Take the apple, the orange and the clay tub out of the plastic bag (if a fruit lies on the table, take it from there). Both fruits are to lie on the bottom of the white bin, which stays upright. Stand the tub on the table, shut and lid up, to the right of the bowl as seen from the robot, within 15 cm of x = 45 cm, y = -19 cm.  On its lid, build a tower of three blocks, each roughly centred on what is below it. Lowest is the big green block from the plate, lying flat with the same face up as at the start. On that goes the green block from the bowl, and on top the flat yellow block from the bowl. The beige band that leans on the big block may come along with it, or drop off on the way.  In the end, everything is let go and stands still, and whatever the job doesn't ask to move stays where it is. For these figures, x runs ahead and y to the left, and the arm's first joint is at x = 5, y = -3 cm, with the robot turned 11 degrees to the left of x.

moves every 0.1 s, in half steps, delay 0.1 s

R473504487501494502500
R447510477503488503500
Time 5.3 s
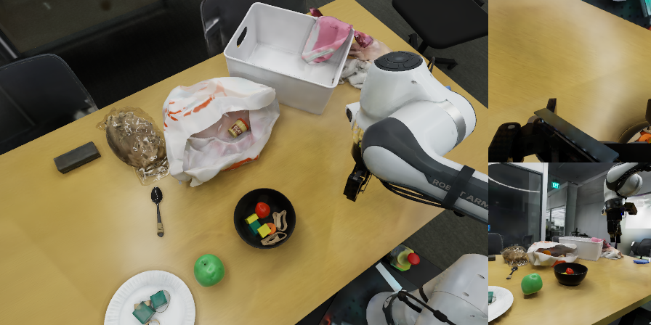C563 R571677323510597479440489421088e631591240

R420514466504484505500
R430514469504488505500
R425514469504488505500
R421514468504488505500
R412516465504486507500
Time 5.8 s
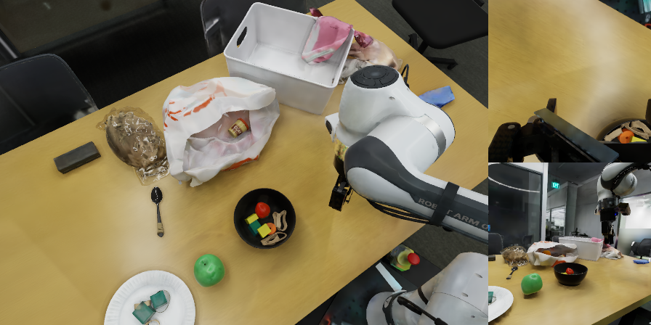C563 R561679318511598482449490415088e630591241

R428514472504490505500
R428516470504490505500
R421516468504490505500
R411516463504488507500
R428514470504492505500
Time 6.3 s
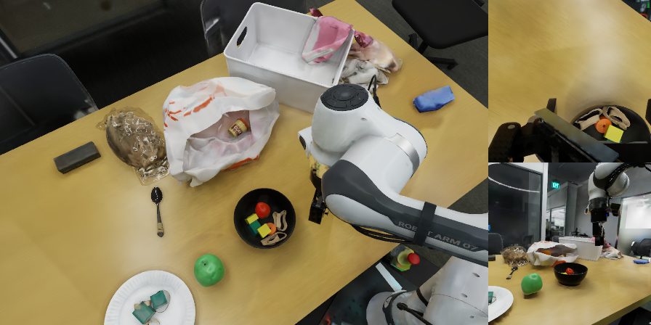C563 R547681312510598485458491410088e628590244

R425514469504490505500
R421514468504490505500
R409514463504488507500
R427510473502492506500
R422508472502490506500
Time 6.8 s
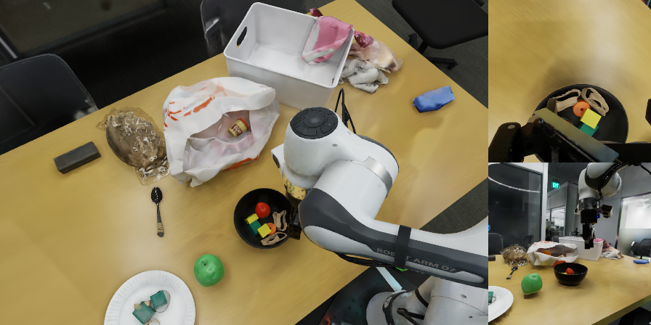C563 R536684307509599489466493406088e625589247

R416508472502490506500
R406510466502486506500
R422508472501490504500
R420508470501490504500
R413510470502490506500
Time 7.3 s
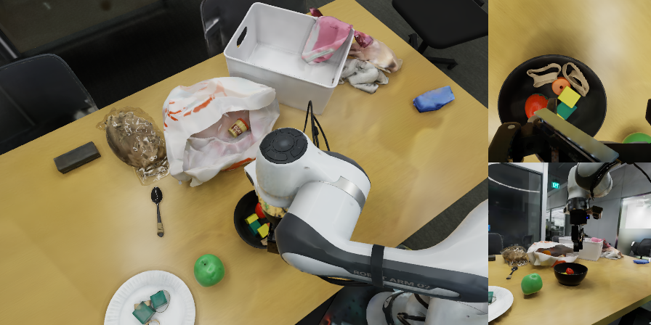C563 R522686300507599492476494403088e618587250

R403510465502488506500
R422508472501490504500
R420510470501490504500
R413510468502490506500
R403512463502486506500
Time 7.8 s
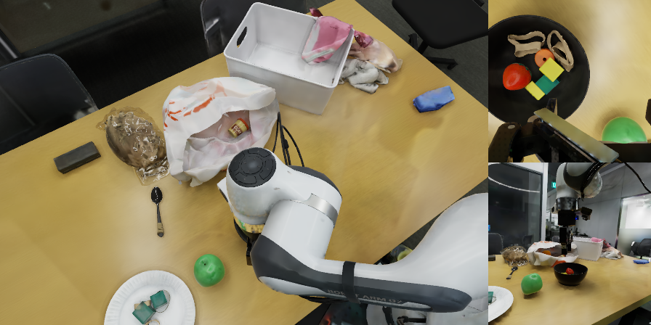C563 R509688295506600495485496401088e610586253

R422508470501490504500
R417510469501490504500
R413512470502490506500
R408512468502488506500
R422510472503490503500
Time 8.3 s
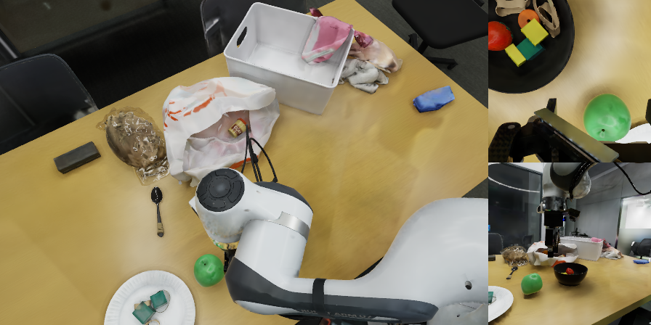C563 R496690289503600497495497400088e602586256

R428510476503490503500
R436508482503492503500
R441506487503492503500
R448504489505494503500
R456504493505494503500
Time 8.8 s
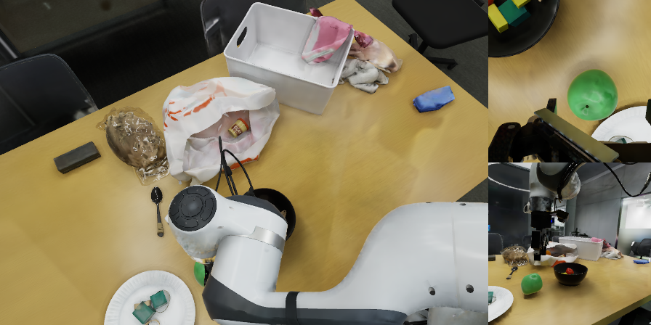C563 R486692284502600497501497400088e595587258

R461504495505496503500
R465502496505496503500
R468502497
R470502497505496503500
R469502495
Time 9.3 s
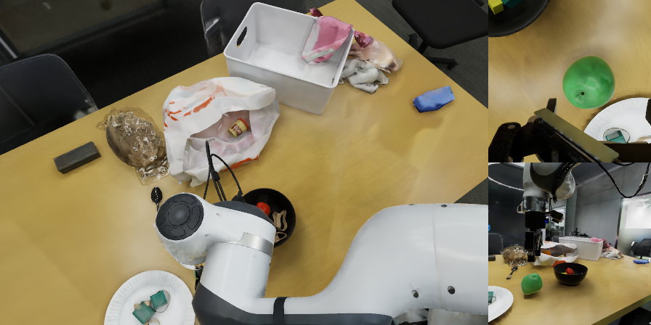C563 R481693282501600498504498400088e591588259

R474502498
R479502500
R484500503
R487500504
R489498504
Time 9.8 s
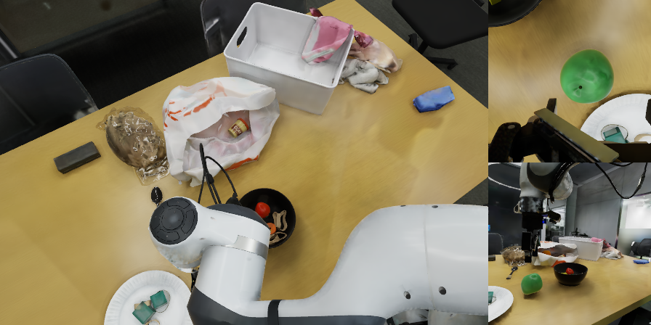C563 R478693281501600498506498400088e589588259

R490500503
R494500500
hold
hold
hold
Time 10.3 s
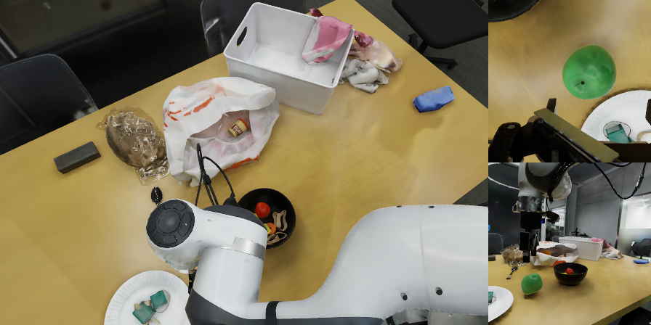C563 R477693281500600500506500400088e588588260

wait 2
R504516501500514500500
R507534502500528500500
R509550503500538500500
R514560504500542500500
R516566503499534498500
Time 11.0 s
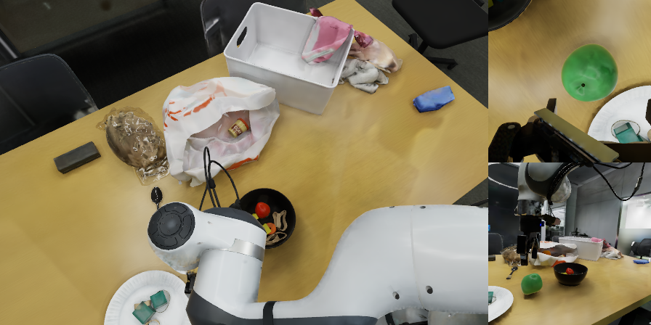C563 R476696281500600500495500400088e587589260

R516568503500524500500
R514568504500514500500
R513566507500506500500
R513548507
R511542507
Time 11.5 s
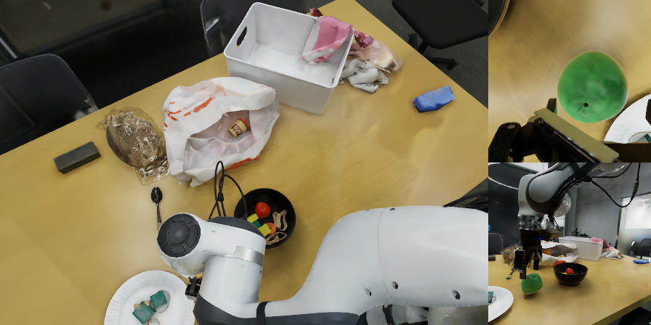C563 R477709281500600500480500402088e582590262

R511536507
R511534509
R513524508
R513522508
R513520508
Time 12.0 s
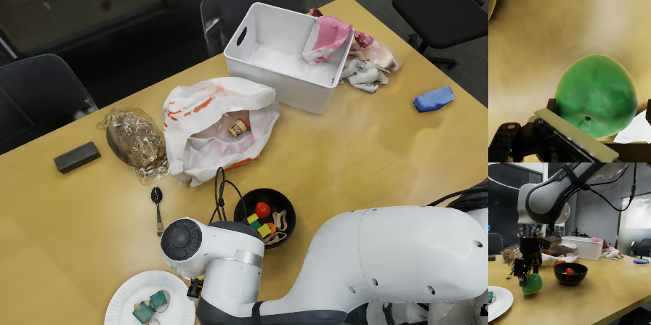C563 R477715281500600500480500402088e579591263

R513522508
R513524508
R511524509
R511522509
R511514509
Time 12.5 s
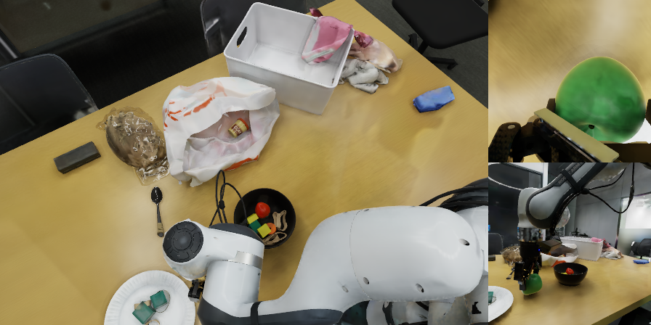C563 R477718281500600500480500402088e578592263

R514510510
R514504510
R514502510
R514502510
R514502510
R513502508
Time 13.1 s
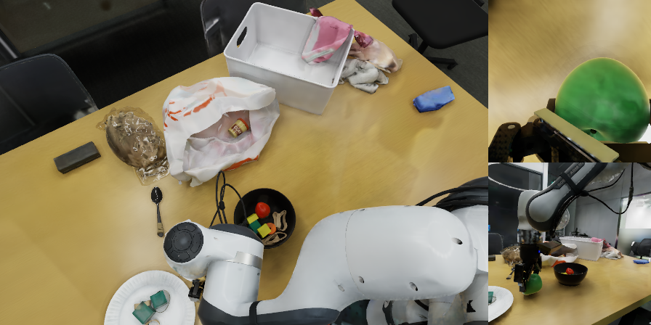C563 R477720281500600500480500402088e577592264

R510500505
R507496502
R504494501
R504494499
R502494499
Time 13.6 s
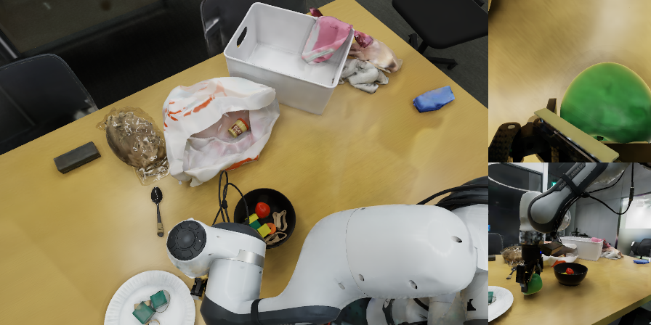C563 R478720282500600500479500402088e577592264

hold
hold
hold
hold
hold
R500502500500500500460
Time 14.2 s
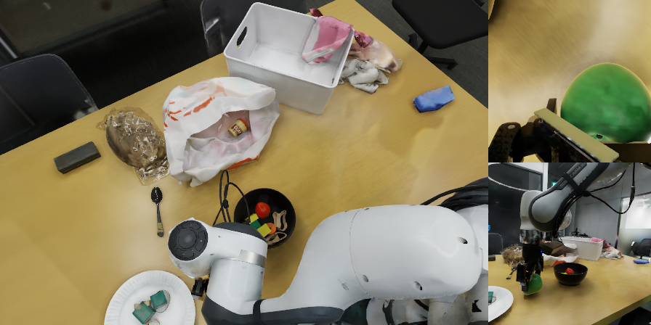C563 R478720282500600500479500402088e578592264

R500502500500500500460
R500502500500500500460
R500502500500500500460
R500502500499500498460
R500502500499500498460
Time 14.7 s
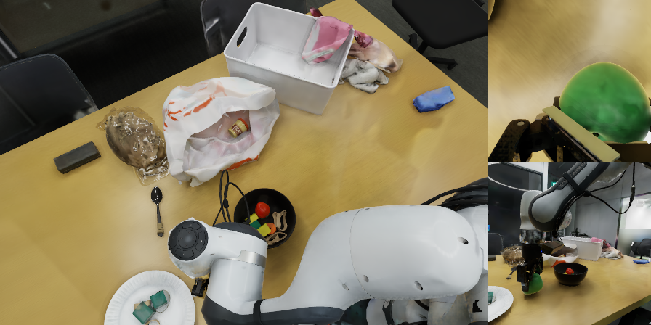C563 R478720282500600500479500402078e578592263

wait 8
R512464524
R521424548
R530388568
R534360577
R539350578497498505490
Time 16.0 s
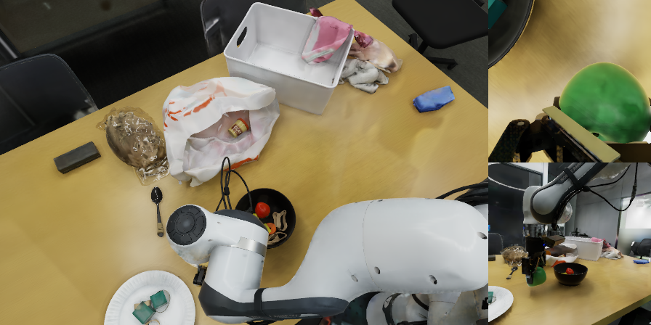C563 R481712289503600501478501402078e582591263

R541352573498498507490
R545368578496498508490
R549382583495498506490
R546410582495498506490
R539432578496500508490
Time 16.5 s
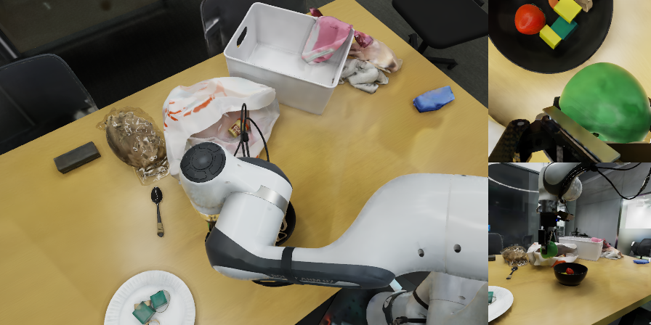C563 R489690305502600502478503403078e594587261

R535448571496500508490
R521464546496498508490
R521470548496498508490
R523474554498498507490
R531474566498500507490
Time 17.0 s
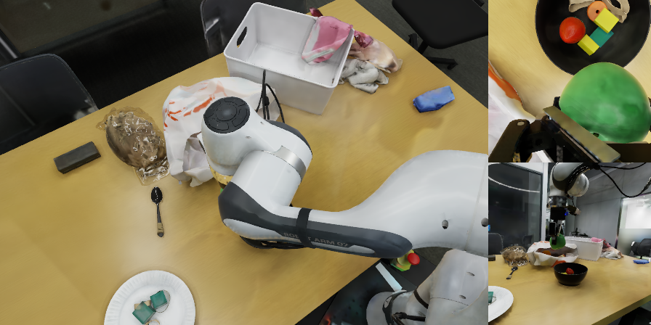C563 R497681321501600502476502403078e598587262

R525476553498500507490
R526478557498500507490
R527480561500498506490
R530480570500498506490
R522482556500498506490
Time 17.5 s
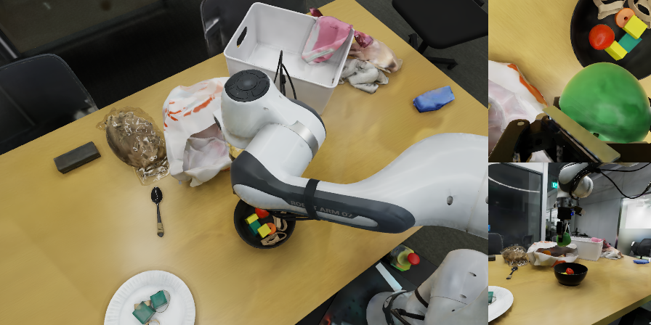C563 R504680334500600502474502403078e599587263

R521484562500498506490
R521486567500498506490
R524486578500500506490
R516488564500498506490
R515488569500498506490
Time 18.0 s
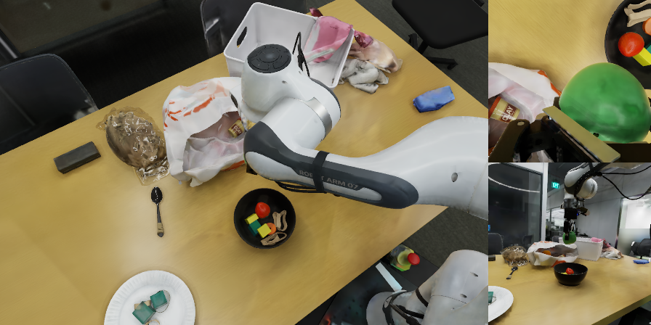C563 R512678346499600503473503404078e599587265

R516488571500498506490
R519488580500500508490
R512488565500500508490
R511488568500500508490
R512488572500498508490
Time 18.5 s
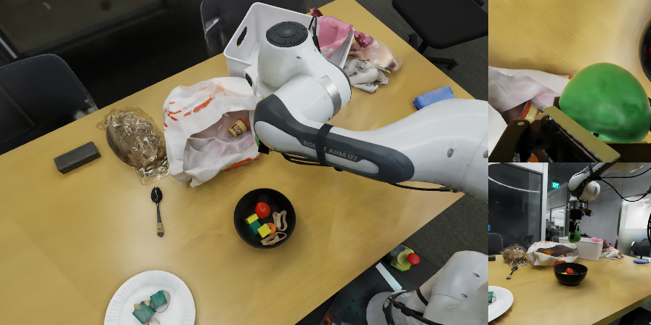C563 R518677358498600504472504404078e598588268

R515488583500498508490
R508490567499498509490
R509490570499500509490
R510488574500500508490
R516486585500500508490
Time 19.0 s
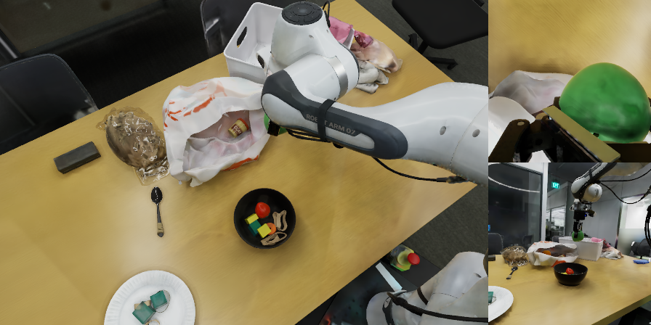C563 R525676372497600505470504405078e595589272

R509488569500498508490
R511488570499498509490
R512488574499498509490
R518488585500500508490
R511488570500498508490
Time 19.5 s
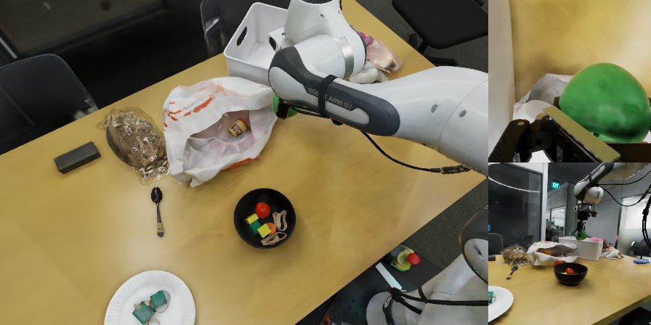C563 R530675383496600506469505405078e593590277

R512490574500498508490
R512488578500498508490
R517486587500500508490
R510488572500498508490
R511490576500498508490
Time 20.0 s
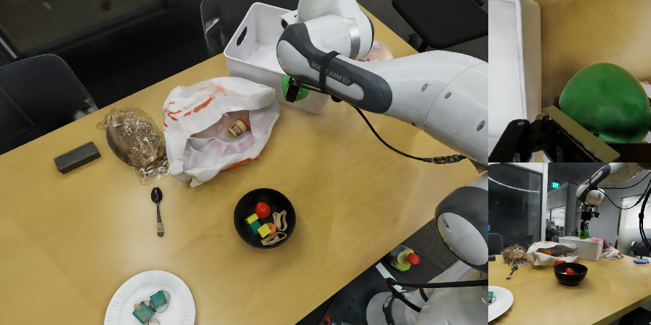C563 R537674397495600507467505406078e589593283

R512490580500498508490
R518488591500500508490
R511488576500498508490
R512490580502498508490
R512490584502498508490
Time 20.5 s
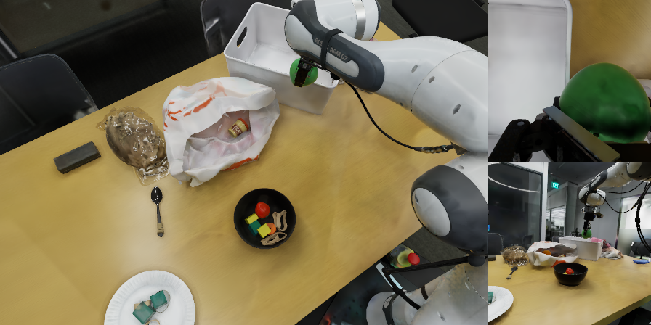C563 R544673411494600508466505406078e586598292

R516488593502500508490
R510490579502498508490
R513498582502498508490
R512504586503498510490
R518508597503500510490
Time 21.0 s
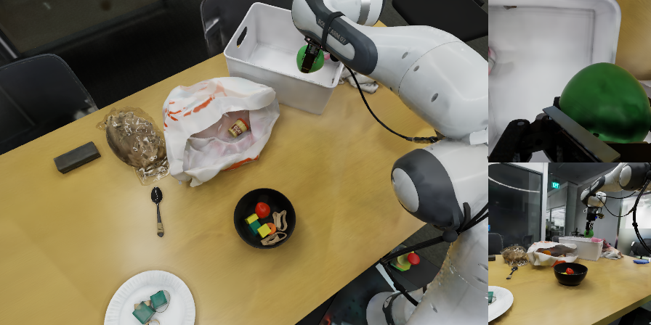C563 R549673422493599508464505407078e584603300

R510506581503498510490
R507526575502498508490
R501544571502498506490
R502558573
R497544559500496506490
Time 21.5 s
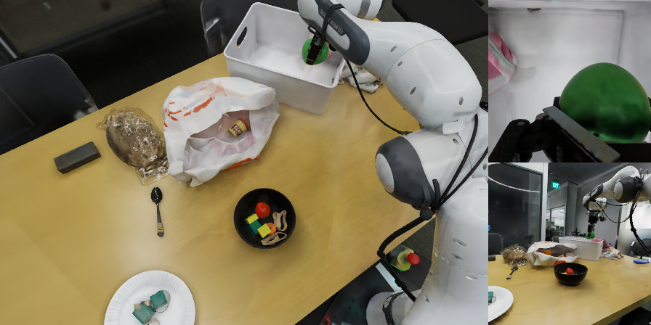C563 R555678435493599509462505408078e584613311

R492554549499496504490
R487562538499496504490
R483576533499496504490
R481558527500496506490
R481564527502496508490
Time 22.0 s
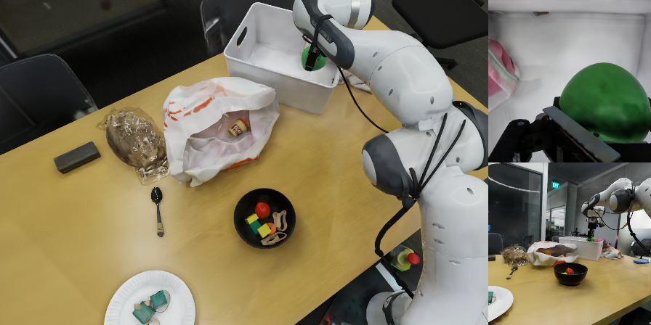C563 R557692440496600505462503407078e582622318

R479568527502496508490
R479574525502496508490
R481562525505498509490
R481558525505498509490
R482548522505498509490
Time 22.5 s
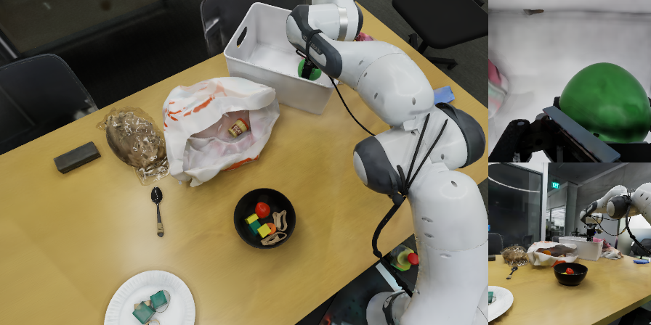C563 R557704441498600503463502407078e581627321

R481542519505498509490
R481536519505498509490
R483530518505498509490
R483524518505498511490
R483518518505498511490
